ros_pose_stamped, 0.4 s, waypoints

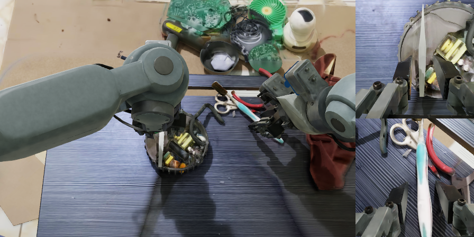R 596 -125 11, 34 38 -86, 74 -68 -1, 36. L 538 66 44, 18 1 -98, 1 -100 0, 25. Camera 112 18 929, 47 2 -88, 4 -100 0
right_pose: {position: {x: 0.5959, y: -0.1255, z: 0.0114}, orientation: {x: -0.883, y: -0.387, z: -0.241, w: 0.110}}
right_gripper: {position: 0.0356}
left_pose: {position: {x: 0.5378, y: 0.0661, z: 0.0443}, orientation: {x: -0.996, y: -0.006, z: -0.090, w: 0.003}}
left_gripper: {position: 0.0255}

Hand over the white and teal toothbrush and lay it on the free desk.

right_pose: {position: {x: 0.5959, y: -0.1255, z: 0.0115}, orientation: {x: -0.885, y: -0.389, z: -0.236, w: 0.105}}
right_gripper: {position: 0.0000}
left_pose: {position: {x: 0.5369, y: 0.0661, z: 0.0448}, orientation: {x: -0.996, y: -0.004, z: -0.090, w: 0.002}}
left_gripper: {position: 0.0401}
